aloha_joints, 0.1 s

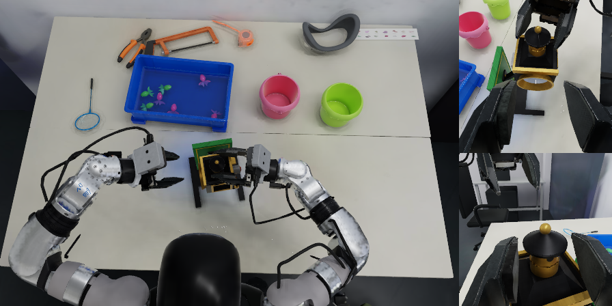R joints -59 -58 51 3 70 -6 47, 298 -8 269, 9 100 0, 100 -9 3, 51. L joints -72 86 -36 -20 -73 42 -46, 275 76 302, 23 -80 -56, -97 -25 -4, 41. Camera 24 -32 1079, 35 0 -94, 2 -100 1
[-1.263, 1.503, -0.628, -0.357, -1.280, 0.727, -0.800, 0.50, -1.022, -1.021, 0.883, 0.044, 1.229, -0.103, 0.825, 0.61]

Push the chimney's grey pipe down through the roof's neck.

[-1.263, 1.503, -0.628, -0.357, -1.280, 0.727, -0.800, 0.50, -1.010, -1.041, 0.873, 0.050, 1.240, -0.114, 0.852, 0.63]
